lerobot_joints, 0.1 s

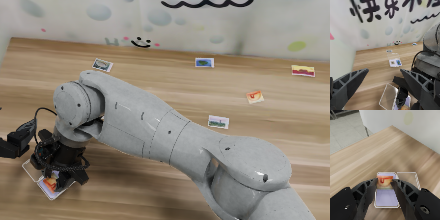R joints -34 -100 10 -58 4 9 73, 267 242 36, -44 41 -80, 67 74 1, 35. L joints 130 -56 -127 -139 -40 52 -16, 353 299 180, 77 -22 -60, -27 -96 1, 79. Camera 102 -21 801, 42 4 -91, 8 -100 0
{"right_j1.pos": -33.6, "right_j2.pos": -99.6, "right_j3.pos": 9.7, "right_j4.pos": -58.2, "right_j5.pos": 4.2, "right_j6.pos": 8.7, "right_j7.pos": 72.7, "right_grip.pos": 45, "left_j1.pos": 130.5, "left_j2.pos": -55.6, "left_j3.pos": -127.0, "left_j4.pos": -139.1, "left_j5.pos": -40.1, "left_j6.pos": 52.5, "left_j7.pos": -15.9, "left_grip.pos": 100}

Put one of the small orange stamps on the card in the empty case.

{"right_j1.pos": -31.7, "right_j2.pos": -100.8, "right_j3.pos": 6.7, "right_j4.pos": -56.4, "right_j5.pos": 7.1, "right_j6.pos": 7.9, "right_j7.pos": 71.1, "right_grip.pos": 40, "left_j1.pos": 130.4, "left_j2.pos": -55.6, "left_j3.pos": -127.0, "left_j4.pos": -139.1, "left_j5.pos": -40.2, "left_j6.pos": 52.5, "left_j7.pos": -16.0, "left_grip.pos": 100}
